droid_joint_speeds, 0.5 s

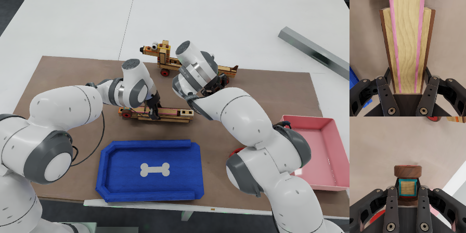R joints 41 42 -21 -70 -19 96 0, 656 -199 118, 4 -57 -82, 48 -71 52, 32. L joints -18 21 -11 -110 -14 136 -106, 569 94 43, -1 -26 -96, 100 0 -1, 64. Camera 0 -1 975, 51 1 -86, 6 -100 2

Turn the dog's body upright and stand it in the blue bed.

[0.12, -0.13, 0.03, -0.14, 0.14, 0.16, 0.46, 1.00, 0.00, 0.00, 0.00, 0.00, 0.00, 0.00, 0.00, 0.73]
